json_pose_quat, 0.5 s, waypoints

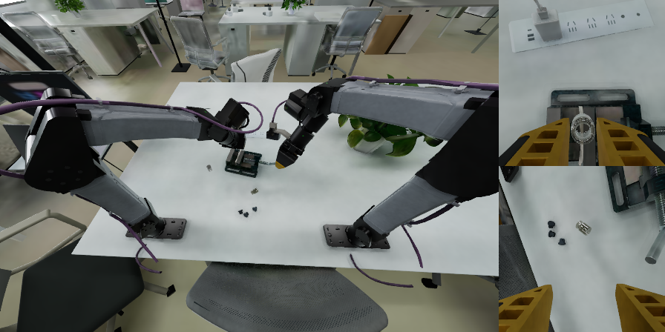R 204 -88 155, -32 47 -82, 78 -36 -51, 49. L 332 74 117, 57 -17 -80, -23 -97 5, 18. Camera -79 2 554, 55 4 -83, 4 -100 -2
{"right": {"position": [0.204, -0.088, 0.155], "rotation": [0.295, -0.825, -0.481, 0.020], "gripper": 0.049}, "left": {"position": [0.332, 0.074, 0.117], "rotation": [0.058, 0.943, -0.103, 0.310], "gripper": 0.018}}

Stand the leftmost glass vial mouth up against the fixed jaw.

{"right": {"position": [0.183, -0.069, 0.139], "rotation": [0.216, -0.707, -0.671, -0.055], "gripper": 0.050}, "left": {"position": [0.333, 0.081, 0.105], "rotation": [0.033, 0.947, -0.102, 0.303], "gripper": 0.014}}
